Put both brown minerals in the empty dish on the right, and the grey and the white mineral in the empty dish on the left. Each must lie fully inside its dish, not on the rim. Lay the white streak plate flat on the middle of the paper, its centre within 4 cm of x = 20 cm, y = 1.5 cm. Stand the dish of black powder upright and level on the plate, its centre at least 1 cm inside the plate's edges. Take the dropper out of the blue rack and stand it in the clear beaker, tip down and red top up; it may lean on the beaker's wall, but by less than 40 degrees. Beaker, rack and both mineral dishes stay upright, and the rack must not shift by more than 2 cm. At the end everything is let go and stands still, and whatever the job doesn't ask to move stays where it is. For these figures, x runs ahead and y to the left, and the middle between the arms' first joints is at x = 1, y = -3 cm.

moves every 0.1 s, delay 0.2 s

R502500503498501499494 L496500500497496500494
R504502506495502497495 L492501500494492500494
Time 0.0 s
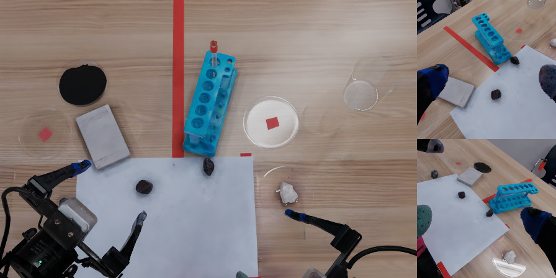C572 R520675271428524565561478576093e569627199 L475677291558531575574519435093e426638206

R507502510492503495489 L489500500491488499487
R508502512491503494492 L487500500489485499490
R509502514490503493487 L486499500488484499485
R510504514489503493491 L486499499488484499489
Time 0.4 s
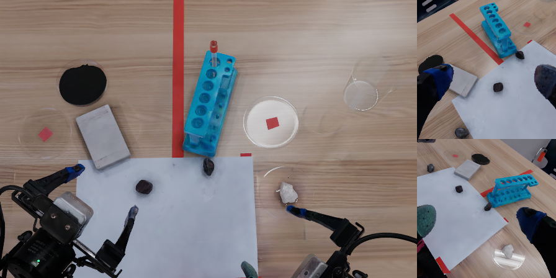C572 R521676273430530565562481576085e569627199 L472678292551537578579515441083e427638205

R510505516490503493488 L485502499488484499486
R510506517490503492492 L485505500488484499491
R510509517490503492485 L485510500488484499486
R510511517491503493488e516508520 L486512501489484499490
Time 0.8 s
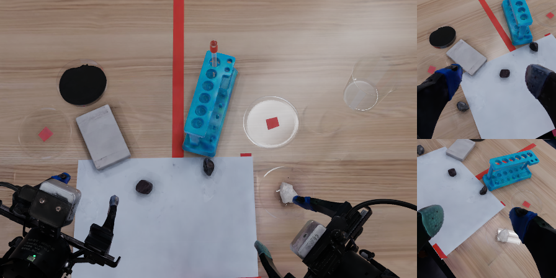C572 R526679279438549561565488575068e571628202 L465679292530553579592506461063e431638201

R510516516490503493493e517509524 L487516502489484499494
R509521514489503493500 L488519502489484498500
R510526515489504493500 L487525501489484499500
R511530516489504493500 L486530501489484499500
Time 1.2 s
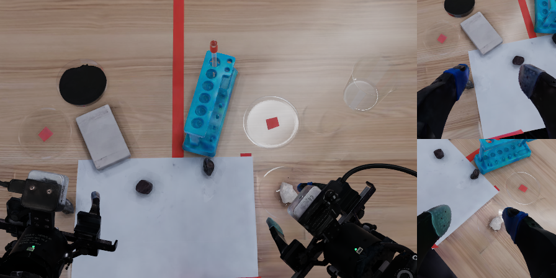C572 R529684285446564555567492574054e575633209 L458685291512566574598502483051e436642202

R510531515490504493500 L488530501489486499500
R509528513491503494500 L489526501491488500500
R507524510493502496500e500512520 L492521501493490500500
R504514506496502498500e501506512 L496513501495494499500
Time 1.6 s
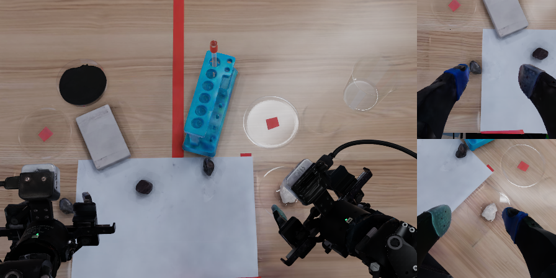C572 R533695291456576548570496571054e576640218 L452696291498576564600500504051e441649205

R504512504496502497500 L497511501496495499500
R504513504496501497500 L496511501497495499500
R505513505496502497500 L497512500496495499500
R504511504496502498500 L498510500496496499500
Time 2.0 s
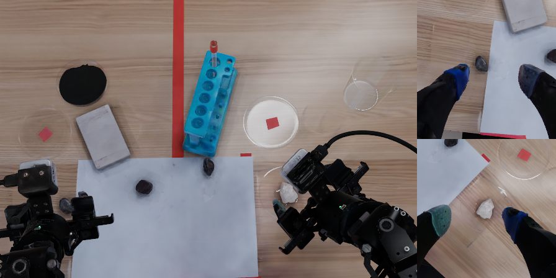C572 R534701294460580544571497570054e576644223 L450702292492580559599501513051e443652208

R503509503497501499500 L498508500497496500500
R503508503497501499500 L498507500498497500500
R502509502497501499500 L499507500498497499500
R501508503497501499500 L499507500497497499500
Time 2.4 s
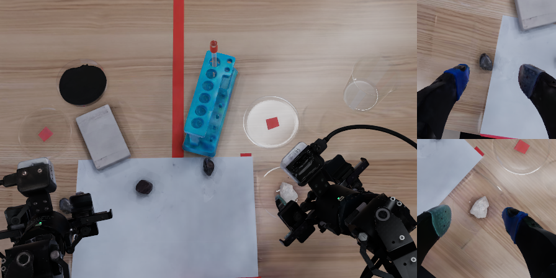C572 R536704296463583542572498569054e575646225 L448705291489583555598502518051e445653210

R501507501 L500506500497497499500
R501504501 L500503500
R501502499 L501502500
hold
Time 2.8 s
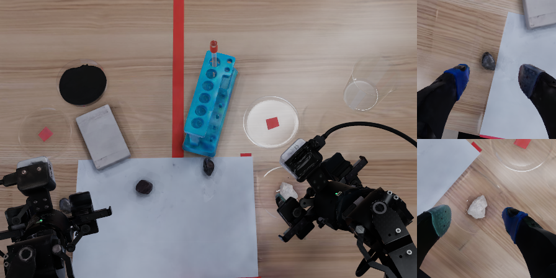C572 R536707297464585539573499568054e574647227 L447707291487584552598502521051e445655211

hold
hold
hold
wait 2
R500504500500505499500 L499505502
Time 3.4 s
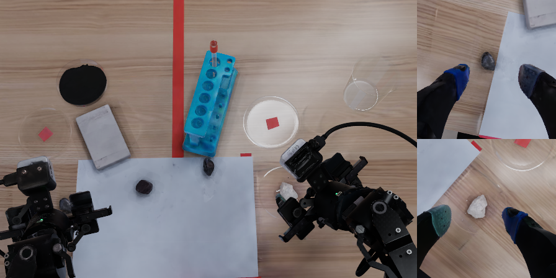C572 R536707296464585539573499568054e574647227 L447708291487584552598502522051e446655212

R500506500500509499500 L497509504
R500508500500512500500 L496514506
R500509499499514500500 L495517508
R500510499499515500500 L496518506
R500510498499515500500 L497518505
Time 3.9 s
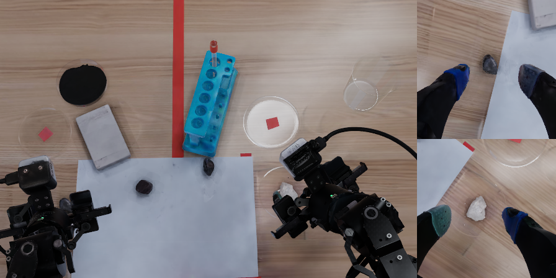C572 R536709297469584543580499560054e571649226 L447711292487585551598502522051e446656213

R500510498499514500500 L499515502
R500510498500514500500 L500513501
R500518498500510500500 L500509501
R499525497499505500500 L501508501
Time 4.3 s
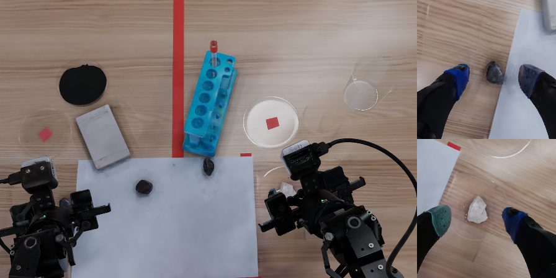C572 R536712298479584549592499539054e565652223 L445718294486585551597503522051e447657216

R501523498 L502506501
R501515501 L502506501
R501507501500500500460 L501504501501500499460
R500503501500500500460 L501501501501500499460
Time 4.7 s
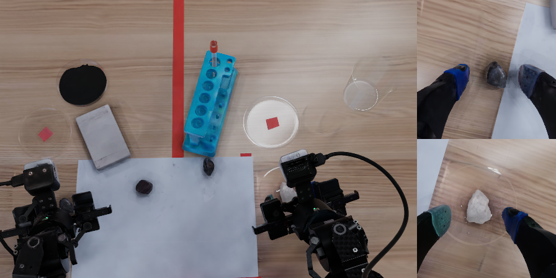C572 R536720297483585549595500533054e561654223 L445721294486585551597503522051e447658217

R500500502501500500460 L501500501501500500464
R499500501501500500474 L501499501501500500480
R499500501500500500474 L500499500501500500480
R499500500500500500474 L500499500500500500480
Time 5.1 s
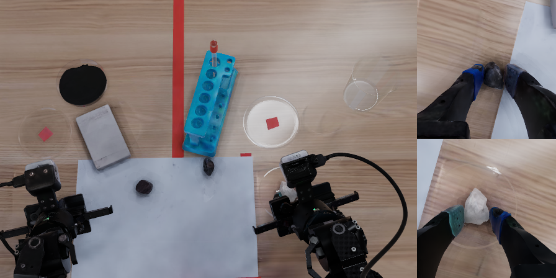C572 R537722297483585550595500532027e561655223 L445722294487585551597502522021e448658217

R500492501 L500491500
R500484500 L500484500
R499471501 L499471502
R502465501 L498466499
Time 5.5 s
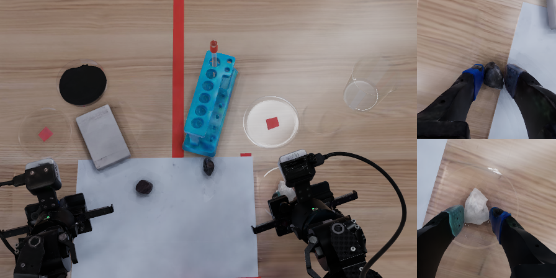C572 R536720297482585550594500533027e561655223 L446721294487585551597501522021e448658217

R500476502 L497476501
R501491502 L498490500
R501500498 L497499497
R502500499 L497500498
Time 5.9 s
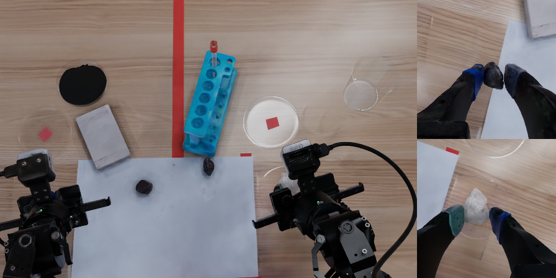C572 R535710298482584551594500533027e563653221 L446711295488584552598500522021e446657215

R502500499 L497499499
L497499499
L497499499
L497499499
L498499499
hold
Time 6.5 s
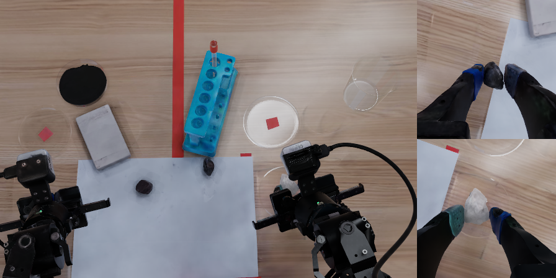C572 R536711298482585550594500533027e563653221 L446711295488585552598501522021e446657215

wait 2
R486501499500497499490 L495500511
R472501498500494500490 L491500524
R460500497500491501490 L488498536
R460499499501491501490 L489497539502499500490
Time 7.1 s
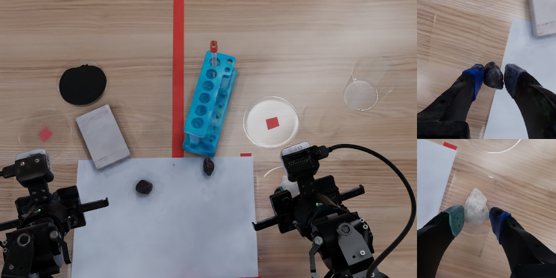C572 R534711297483585549594499534027e562653221 L445711296487585551597502522021e445657217

R459499499501491501490 L488498539
R474499500501494501490 L493498526
R474500500500495500490 L492497526501498500490
R469501499500493499490 L491499530
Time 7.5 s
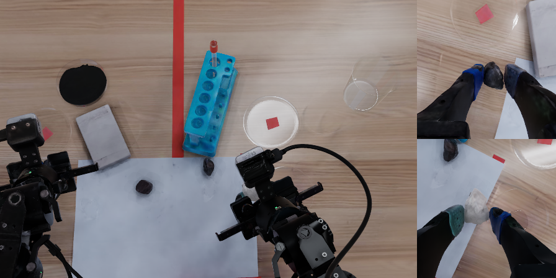C572 R519711295476585547589500545027e558656223 L440711309486584552597502523021e444660229

R457499498501491501490 L490498538
R473500499501494501490 L494498527
R474506499500494501490 L494504525501499499490
R471512500500493499490 L494512527
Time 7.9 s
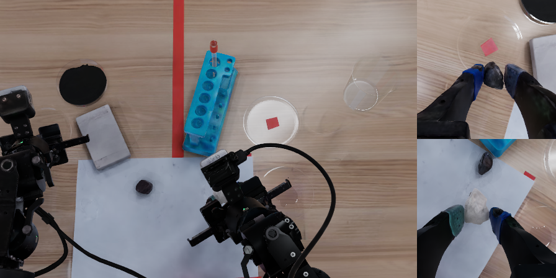C572 R507711294472585545585500552027e553659226 L436711319484584551597503525021e444661239

R467511499500493500490 L494511527
R480515499500495501490 L500513517
R492521501 L502517509
R497520500 L504518503
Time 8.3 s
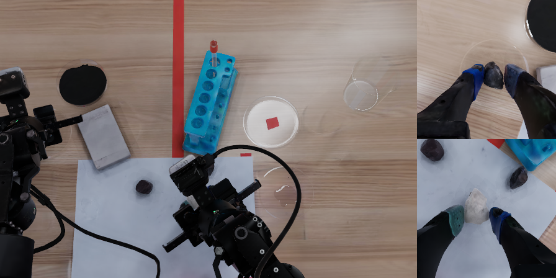C572 R498715293470585542582500558027e548660228 L433714327483584551596503526021e444661247

R498514500 L504514502
R497506501501499500524 L504506503500500499519
R498502501501499500524 L505501503500500499519
R497499501501499500520 L504499504501500499515
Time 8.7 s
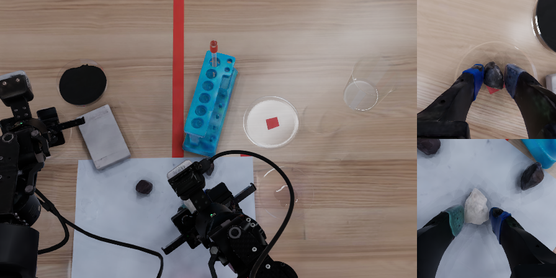C572 R497722293469585542581500559028e547661230 L432721328483585551596503526022e445660250

R497499501 L504499503
R497499501 L503499503
R497499501 L503499503
R497499501 L503499503
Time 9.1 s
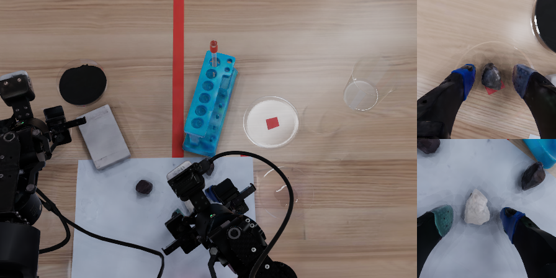C572 R497722293469585542580500559050e547661230 L432721328484585551596503526038e445660251

R497490501 L503493502
R498481501 L503486502
R497466503 L502475503
R497458501 L500471500
R483469507501499501500 L499469500
R472484510501498501500 L499473500
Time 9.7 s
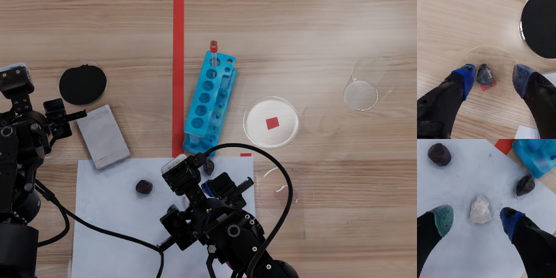C572 R496713293469585542580500560050e546661230 L434714330485585551597502526038e445660250

R470494509500497500500e486505522 L498478500
R482497507e496503519 L498486499
R487501506 L498494499
R487504505500498500500 L498500499
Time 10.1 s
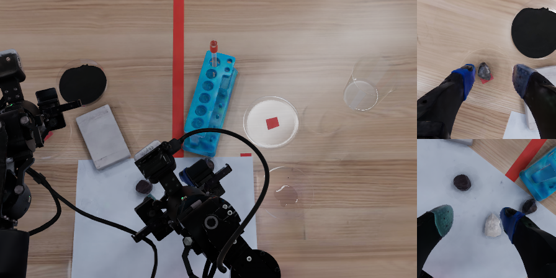C572 R487706296467585542579500561050e542662234 L434705330485585551597501526038e443660249

R486503504 L498501498
R489502504 L498500499
R490501503e500500514 L498501499
R492501504e503500516 L498501499
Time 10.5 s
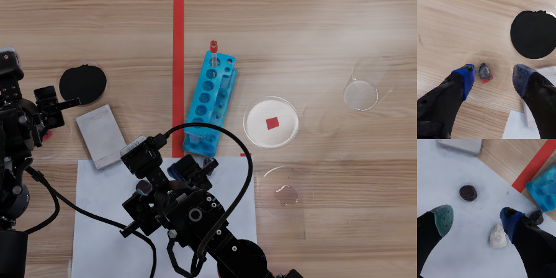C572 R482708298467585541578500563050e540663239 L434704330485584552597501526038e442660248

R494501504
R495503503500499499500
R493503502
R494500502
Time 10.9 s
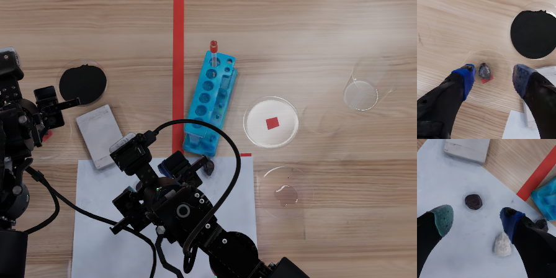C572 R479708299467585541577499563050e539663243 L434704330485584552597501526038e442660248

R497500501e504499508
Re506499508
R502501501
hold
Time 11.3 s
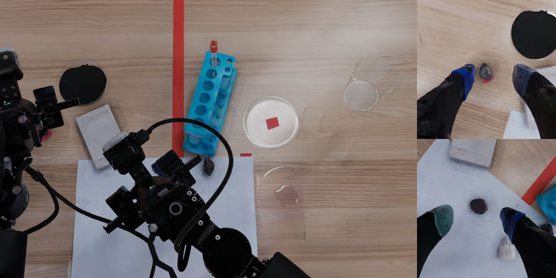C572 R477708299466585541577500564050e538663244 L434704330485584552597501526038e442660248

hold
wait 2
R498513502
R496525503
R498532500
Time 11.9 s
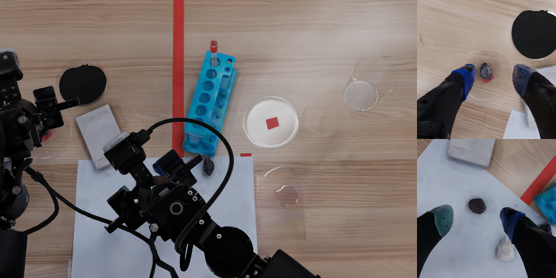C572 R477709300466585541577499564050e539663245 L434704330485584552597501526038e442660248

R498530500
R500523500e498499509
R500517499e501499509
R500507501500499500460
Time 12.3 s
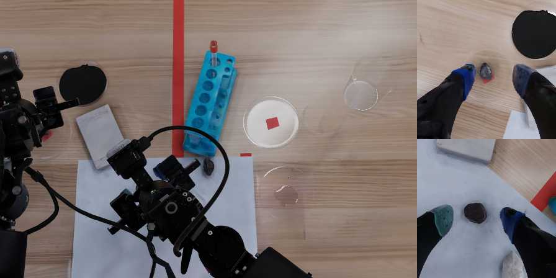C572 R476719300467585542577499564050e537663246 L434704330485584552597501526038e442660248

R501504500500499499460
R500500501500499500464
R500500500500500500474
R500500500500500500474
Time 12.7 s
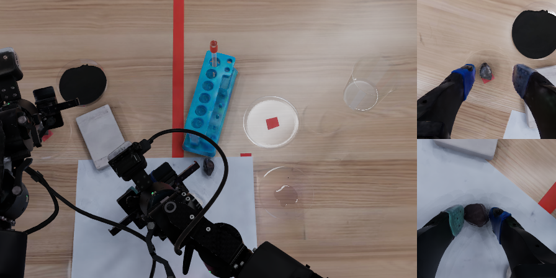C572 R476722300466585541577500564027e537662249 L434704330485584552597501526038e442660248

R500500500500500500474
R500492500
R500484500
R499472500
R498466499
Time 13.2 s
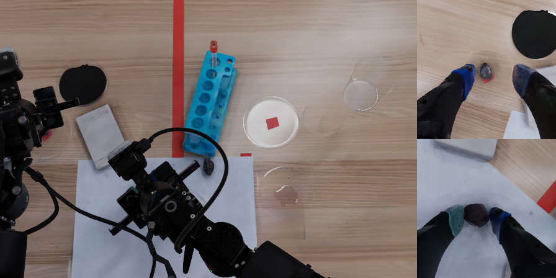C572 R476721300466585540577500564027e538662249 L434704330485584552597501526038e442660248

R498477500
R498491500e504499504
hold
hold
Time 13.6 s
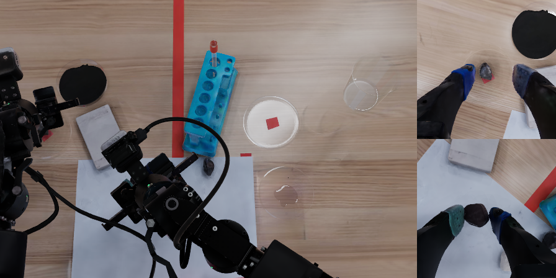C572 R475711301465584541577501564027e540662249 L434704330485584552597501526038e442660248

hold
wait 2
R513498501500503500490 L508500495500502500500
R525497502500506500490 L516501491500504500500
R535497503500509500490 L523501488500506499509
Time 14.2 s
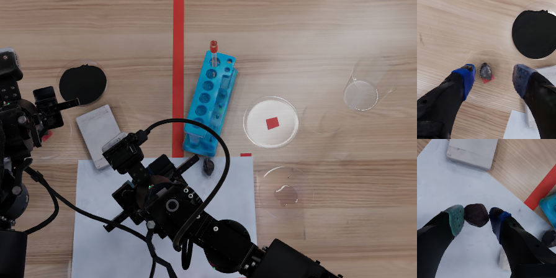C572 R476711300466585541577500564027e541662249 L434704329485584552597502526038e442660248

R536497502499510500490 L527502487500507499509
R535496503499510500490 L526501487500507499505
R535496505500510500490 L528502486500507499500
R536497506500510500490 L528501486500507499500
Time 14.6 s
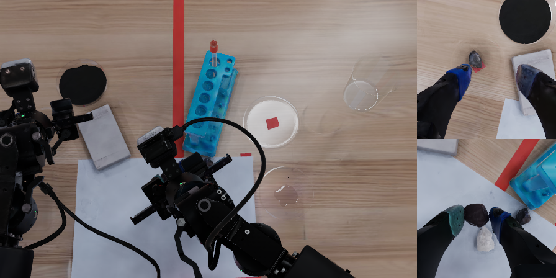C572 R489710302472585545584499555027e549661246 L441704325488584553598502519047e443661243

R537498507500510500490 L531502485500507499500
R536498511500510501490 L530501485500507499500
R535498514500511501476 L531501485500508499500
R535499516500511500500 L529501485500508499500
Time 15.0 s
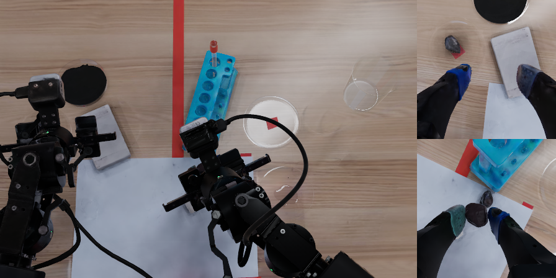C572 R504709306478585548590500543014e556660243 L450705320492584553599503510047e444662239

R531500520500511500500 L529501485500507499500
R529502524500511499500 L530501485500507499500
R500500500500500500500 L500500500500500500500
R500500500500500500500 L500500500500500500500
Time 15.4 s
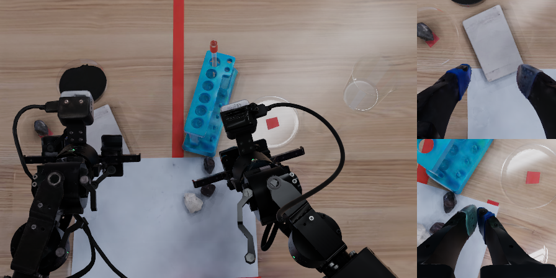C572 R516709313485585550596500529000e559658243 L460706314497585553600503500047e446662235

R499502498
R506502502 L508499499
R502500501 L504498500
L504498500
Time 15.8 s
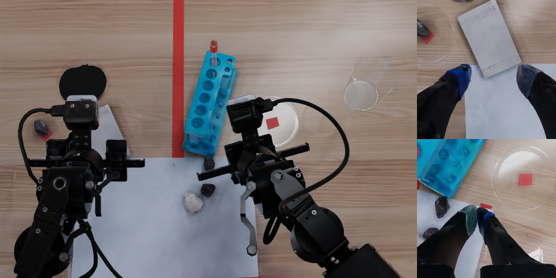C572 R517709314485585550596500528000e559658244 L461706313497585553600504499047e446662234

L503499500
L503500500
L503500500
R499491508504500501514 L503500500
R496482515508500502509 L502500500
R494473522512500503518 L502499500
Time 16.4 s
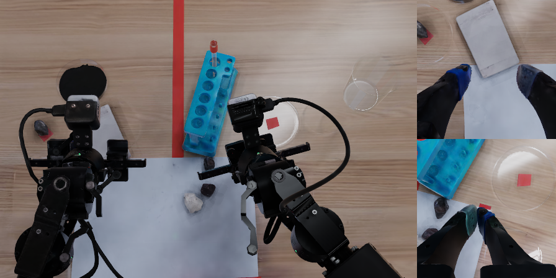C572 R517709314486585551596500527000e559658244 L461706313498585553600504499047e446662234

R493469525514500503512
R493472522512500503507
R493472522512500503515 L508500497500503500500
R492470523513500504515 L515500494500507499500
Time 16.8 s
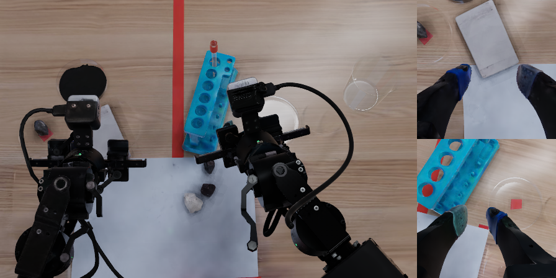C572 R515699322483576562596500527021e559658245 L461706313498585553600503499047e446662234

R492470523512500504508 L518500492500508499500
R493470522512500503515 L522500490500510499507
R492469523513500503515 L528500487501513499507
R492470522513500503508 L528500487501513499500
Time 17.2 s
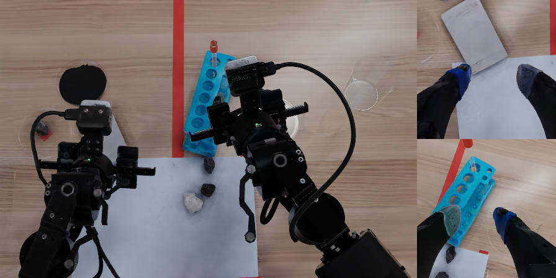C572 R513689330480565574597500526038e558658248 L467706311502585553600503491048e446662232

R495482513507500502500 L530501485500514500500
R499495504 L532500485500515500500
L529500487500513499500
L528500487500512499500
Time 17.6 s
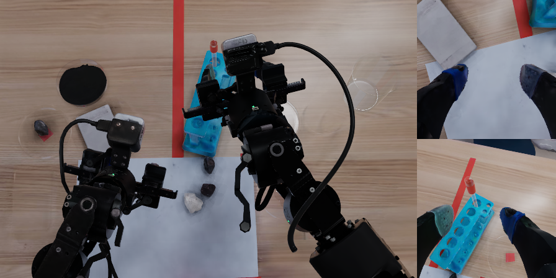C572 R511679337478553582597500526049e556659251 L478707306512585552596503472053e447662231

L529500487501513499500
L529500487501513498500
L516499492500507499500
L512500494500505500500
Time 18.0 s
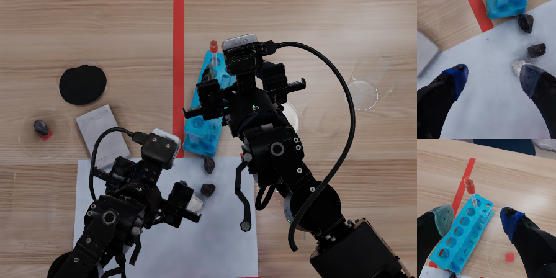C572 R511679337478553582597500526049e556659251 L489707301522584549590502456053e447662230

L513500494500506500500
L515500493500507499500
L511500495500505500500
L509500497500504500500
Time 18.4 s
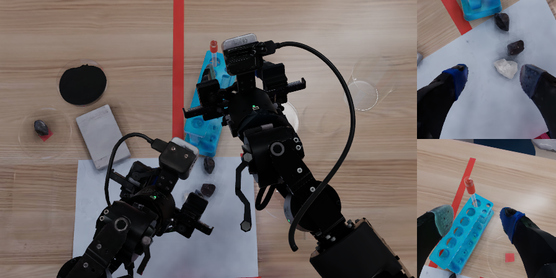C572 R511679337478553582597500526049e556659251 L495707298527584547585501448053e448662230

L509500497500504500500
L507500497500504500500
L507500498500504500500
L507500499500503500500
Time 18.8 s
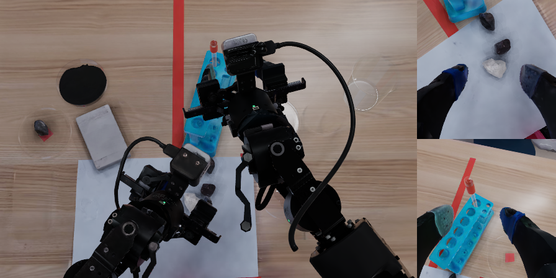C572 R511679337478553582597500526049e556659251 L498707296530584545582501443053e449662230

L505500500
hold
Le496500505
Le496500505
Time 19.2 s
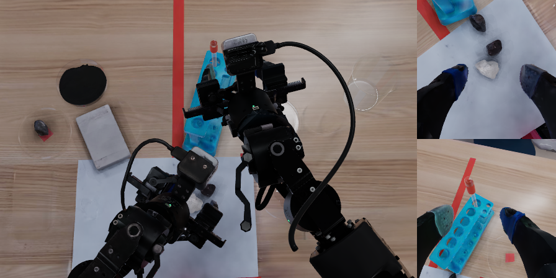C572 R511679337478553582597500526049e556659251 L501707295532584544581500441053e449662230

L499500501
L498501501
L498501501
L498501501
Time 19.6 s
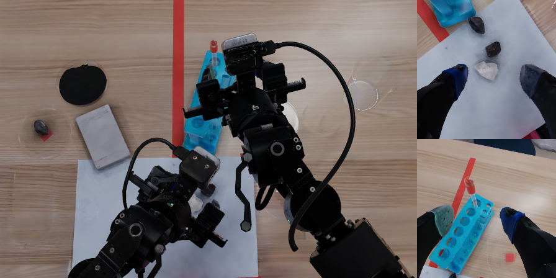C572 R511679337478553582597500526049e556659251 L501707295532584544580501440053e449662231

hold
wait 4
R495506511 L500513502
R491513521 L500525504
R491514523 L499531502
